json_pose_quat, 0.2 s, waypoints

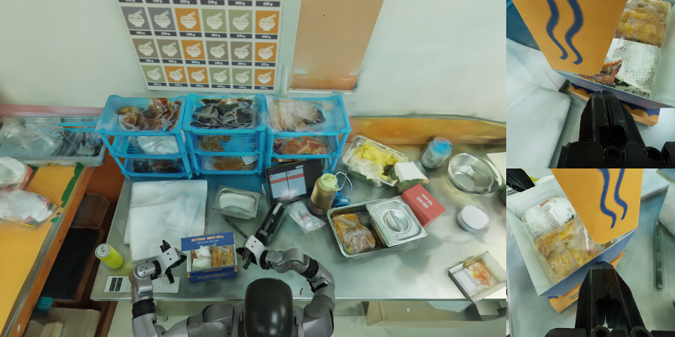R 239 101 87, 33 81 -48, 90 -42 -9, 0. L 203 289 86, 50 -61 -61, -84 -53 -16, 0. Camera -124 37 1131, 57 3 -82, 5 -100 1
{"right": {"position": [0.239, 0.101, 0.087], "rotation": [0.308, -0.737, -0.444, -0.406], "gripper": 0.000}, "left": {"position": [0.203, 0.289, 0.086], "rotation": [0.149, 0.768, -0.463, 0.416], "gripper": 0.000}}

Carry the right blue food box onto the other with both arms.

{"right": {"position": [0.242, 0.088, 0.092], "rotation": [0.309, -0.735, -0.449, -0.404]}, "left": {"position": [0.201, 0.298, 0.088], "rotation": [0.151, 0.765, -0.466, 0.418]}}
